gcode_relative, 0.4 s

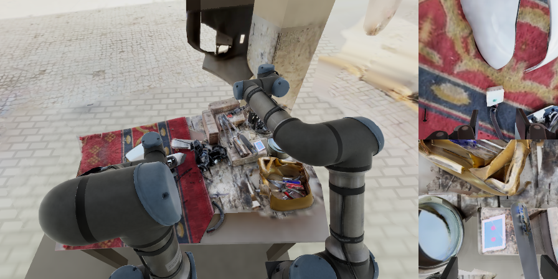R 680 -284 198, -26 -6 -96, -23 97 0, 88. L 452 229 86, 0 0 -100, 82 58 -1, 45. Camera -73 33 1000, 65 -3 -76, -5 -100 0

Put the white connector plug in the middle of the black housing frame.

T2 G91 G1 X1.0 Y-0.9 Z-44.3 A0.1 B-0.5 C-1.4 S46.4
